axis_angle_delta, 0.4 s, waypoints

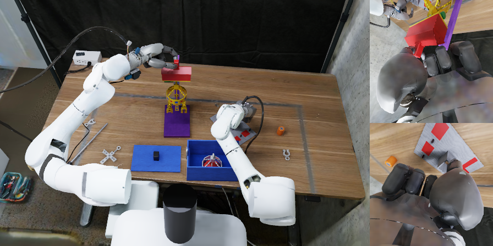R 592 -181 80, 20 16 -97, -67 74 -2, 54, tips 6 -129 241, 10 -197 245, 17 -136 140, 37 -141 133, 51 -143 120. L 574 97 421, 8 -76 -65, 99 11 -1, 17, tips -34 150 235, -33 174 236, -8 145 143, 13 145 141, 30 153 122. Camera -339 -14 1292, 59 5 -81, 9 -100 1

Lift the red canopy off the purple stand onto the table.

right position: -0.2 -0.1 0.0; rotation: 0.31 0.30 -0.90 0.2; gripper: 5.6; thumb: 0.0 0.0 0.0; index: 0.0 0.0 0.0
left position: 0.1 0.0 3.4; rotation: -0.20 -0.97 -0.11 0.5; gripper: 0.0
